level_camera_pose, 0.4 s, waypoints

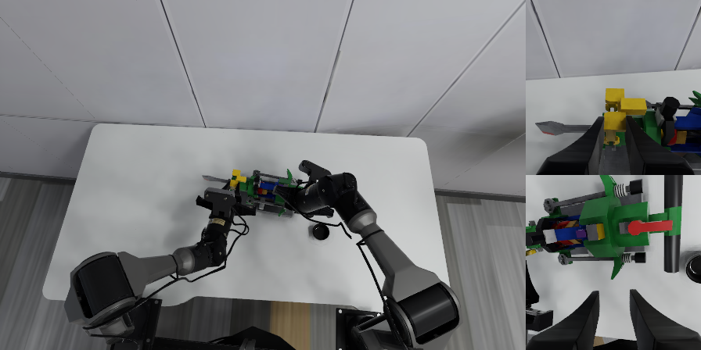R 75 792 234, -33 94 10, 89 34 -30, 29. L -90 817 300, 18 40 90, 98 -1 -19, 22. Camera 958, -1 92 38, 100 1 0
R519698309467594510589534470029 L478704325518540590598499481022

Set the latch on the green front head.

R519698309467594510589534470030 L478705325518540590598499481000
